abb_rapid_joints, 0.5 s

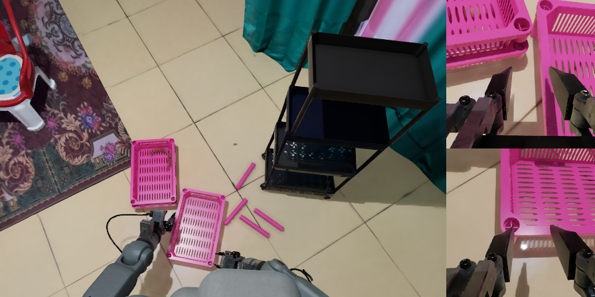R joints -72 56 -20 102 -15 -17 -25, 216 56 103, 22 66 -72, 98 -14 16, 37. L joints 84 -46 -9 -97 -49 14 -9, 388 261 100, 67 -21 -71, -14 -98 16, 37. Camera 68 50 1516, 41 1 -91, 6 -100 2
T_ROB_R: MoveAbsJ [-72.1,56.2,-20.1,102.3,-14.8,-17.2,-25.1], vmax, fine, tool0;
T_ROB_R: g_MoveTo 37.1;
T_ROB_L: MoveAbsJ [83.9,-46.3,-8.8,-96.9,-49.3,13.8,-9.0], vmax, fine, tool0;
T_ROB_L: g_MoveTo 36.5;

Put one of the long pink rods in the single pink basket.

T_ROB_R: MoveAbsJ [-72.8,52.7,-6.3,94.1,1.0,-15.8,-26.1], vmax, fine, tool0;
T_ROB_R: g_MoveTo 37.6;
T_ROB_L: MoveAbsJ [92.7,-35.2,-18.1,-101.3,-52.9,8.8,-3.4], vmax, fine, tool0;
T_ROB_L: g_MoveTo 38.3;
